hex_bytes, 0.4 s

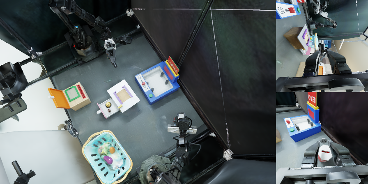R 250 1058 196, 13 36 92, 99 -13 -9, 25. L -139 983 484, 31 0 -95, 0 -100 -1, 18. Camera 1193, 0 95 30, 100 0 0

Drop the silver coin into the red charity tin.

75984C7A374B9038F9AC9800800800800800800C70
